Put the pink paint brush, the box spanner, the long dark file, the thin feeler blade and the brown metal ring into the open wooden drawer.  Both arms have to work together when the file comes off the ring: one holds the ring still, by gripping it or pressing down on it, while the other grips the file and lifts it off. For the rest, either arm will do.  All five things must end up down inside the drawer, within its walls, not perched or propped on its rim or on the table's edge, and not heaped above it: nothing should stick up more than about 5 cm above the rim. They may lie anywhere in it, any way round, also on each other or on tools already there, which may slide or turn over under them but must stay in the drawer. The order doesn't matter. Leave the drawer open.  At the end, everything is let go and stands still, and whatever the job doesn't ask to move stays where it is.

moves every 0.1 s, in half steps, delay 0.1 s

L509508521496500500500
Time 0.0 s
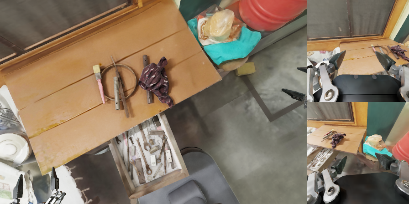C580 R605635295438560551564501577089e668596166 L419632227478526594597500523088e482644086

L519516544490500497500
L539524580484502496488e403498532
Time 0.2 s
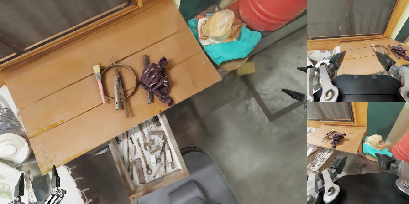C580 R605635295438560551564501577089e668596166 L419635230477530593597499524088e478644088

L550532602481502497488e337454528
L562542613477504497481
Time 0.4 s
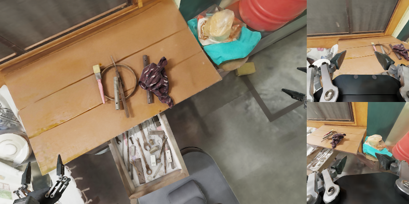C580 R605635295438560551564501577089e668596166 L423638240477536590597499525080e463641092

L564552614475504496487
L558554615467502494483e306422650
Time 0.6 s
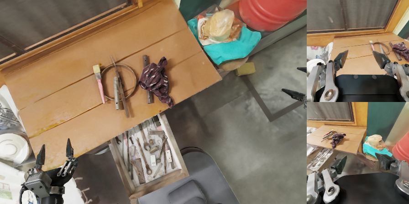C580 R605635295438560551564501577089e668596166 L429643251478545587597499525070e445635100

L555554614459502492489e320406691
L545556615449500493484e341382735
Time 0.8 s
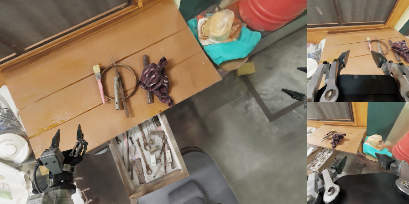C580 R605635295438560551564501577089e668596166 L435648261481554582597497524061e430629114

L544566624437498491489e371358776
L541574631427498492485e404332800
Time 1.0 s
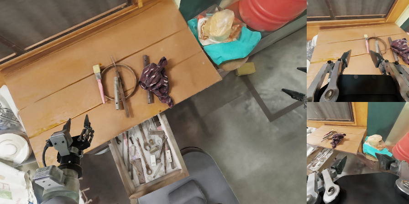C580 R605635295438560551564501577089e668596166 L441653269485565575597494524052e421623131

L537576638421498494490e443304819
L517560620429496500490e475302782
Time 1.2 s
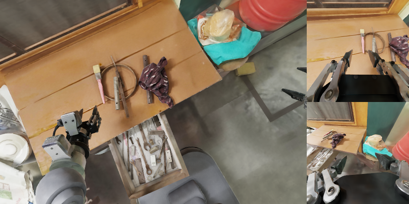C580 R605635295438560551564501577089e668596166 L448660278492577563597491523045e415613152

L493542601440494506494e506308733
L466512563467492511500e515368636
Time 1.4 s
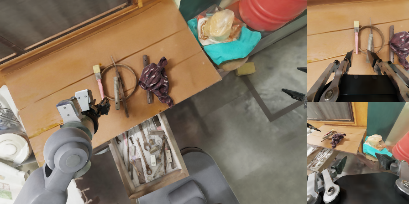C580 R605635295438560551564501577089e668596166 L453666288494590544597495524040e415599172

L454492527492494511500
L480502498
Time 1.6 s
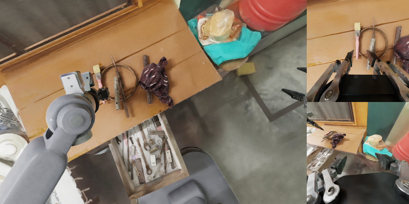C580 R605635295438560551564501577089e668596166 L448665291489591541596500526039e415591180

hold
hold
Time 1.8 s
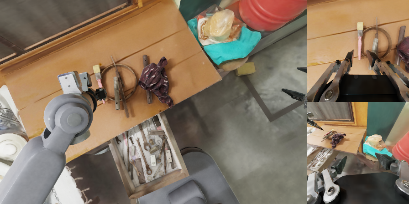C580 R605635295438560551564501577089e668596166 L448665291489591540596500526039e415590180

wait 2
L497526514
L492552527
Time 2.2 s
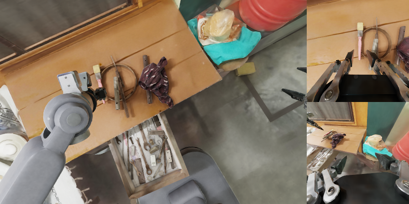C580 R605635295438560551564501577089e668596166 L448666293489590541597500526039e416591181

L489568528
L488566526e513494527
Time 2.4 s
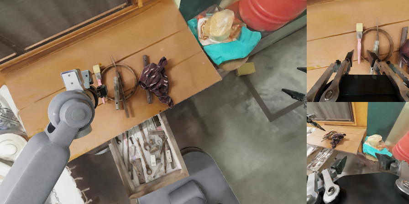C580 R605635295438560551564501577089e668596166 L447672295489591541597500526039e417593184

L491552520e509478525
L485536515
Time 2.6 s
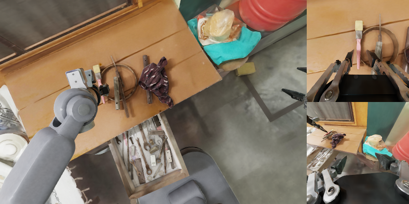C580 R605635295438560551564501577089e668596166 L447678298490591540597499526039e418592186

L487520511501500503493
L494512506502500501493e503474511
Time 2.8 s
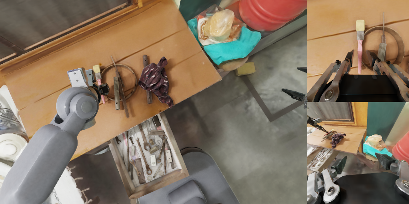C580 R605635295438560551564501577089e668596166 L446680299489591540597500526038e419591188

L497506501500500500463e501460510
L494496499501500503466
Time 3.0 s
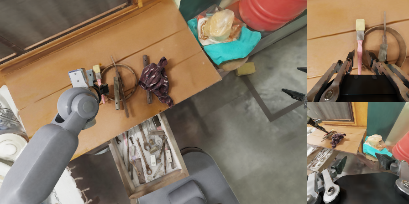C580 R605635295438560551564501577089e668596166 L446681299489591540597500526023e419588188

L496496500501500503477
L501500498500500500487e501490503
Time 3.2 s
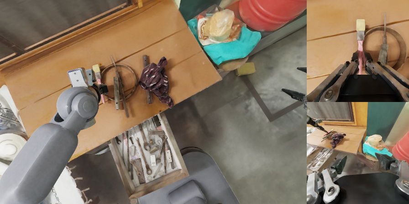C580 R605635295438560551564501577089e668596166 L446681299489591541597500526014e419586189

L500500500500500500487e501490503
L499498502500500500487
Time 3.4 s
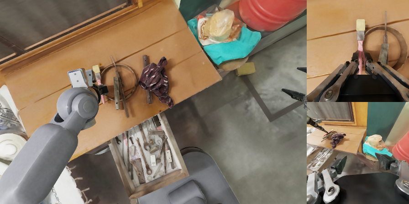C580 R605635295438560551564501577089e668596166 L445681299489591541597501526014e419586189

hold
hold
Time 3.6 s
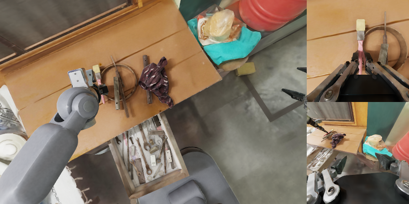C580 R605635295438560551564501577089e668596166 L445681299489591541597500526014e419585189

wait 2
L501478498
L501456498
L516438470
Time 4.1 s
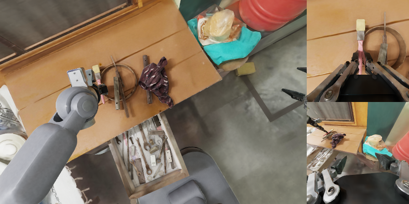C580 R605635295438560551564501577089e668596166 L446677298489591540597500526014e419583188

L531434437e480442457
L555458402500504500490e476450444
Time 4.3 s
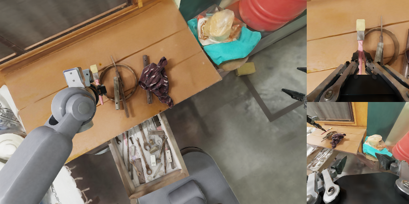C580 R605635295438560551564501577089e668596166 L448671293489591540596500527014e417579184

L563480384499506502490
L571500368496506500490
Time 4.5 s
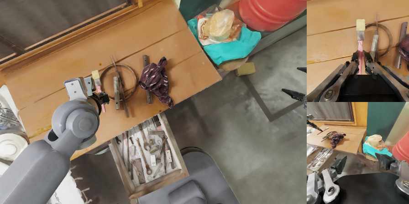C580 R605635295438560551564501577089e668596166 L453668282488591540596501526014e414576178

L573500369496506498490
L572500371496506498490
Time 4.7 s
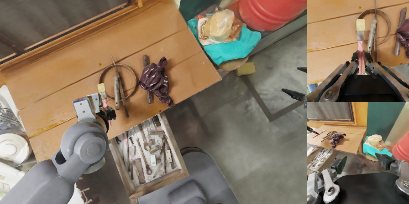C580 R605635295438560551564501577089e668596166 L459668269489591539597501525014e412575172

L570502370496506498490
L572504371498506499490e487526445
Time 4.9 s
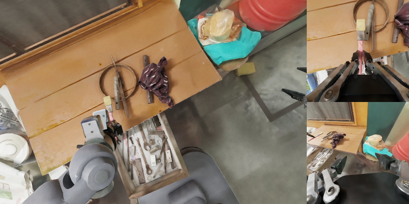C580 R605635295438560551564501577089e668596166 L465668257489592538597501524014e411576167

L570510370498506499490e488534450
L571534377497506496490
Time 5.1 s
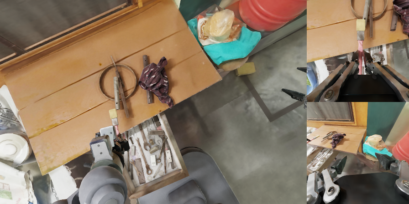C580 R605635295438560551564501577089e668596166 L471669244490592538597501523014e410578162

L565552383
L547594414501502498490
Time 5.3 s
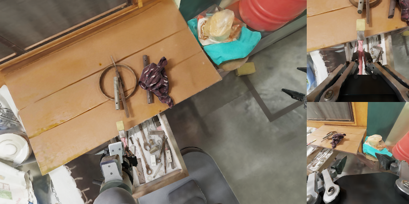C580 R605635295438560551564501577089e668596166 L477674234490592539597501522014e409583160

L533622443503502499490
L515640463500502500490
